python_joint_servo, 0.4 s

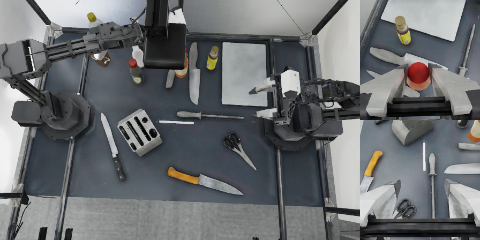R joints 0 -64 50 -2 48 2, 0 -244 298, -1 81 -58, 100 1 0, 62. L joints 21 3 0 -1 45 3, 182 -14 281, 21 -64 -74, -95 -32 1, 27. Camera -267 -27 1037, 26 1 -96, 5 -100 0
right.servo_j([-0.002, -1.115, 0.872, -0.030, 0.839, 0.040])
right.gripper.move(0.062)
left.servo_j([0.372, 0.055, 0.005, -0.015, 0.777, 0.053])
left.gripper.move(0.027)

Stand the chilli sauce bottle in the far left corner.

left.servo_j([0.439, -0.127, 0.096, -0.057, 0.840, 0.116])
left.gripper.move(0.000)
